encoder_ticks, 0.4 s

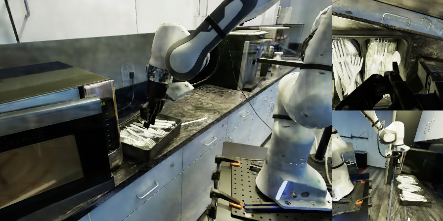R joints -1 -15 2 -152 7 151 7, 466 16 169, 22 7 -97, 21 97 11, 34. Camera 224 615 513, 26 -87 -41, -96 -28 -1
2032,1880,2076,315,2128,3765,2123,34

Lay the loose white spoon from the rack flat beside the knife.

2030,2033,2059,412,2159,3827,2081,26
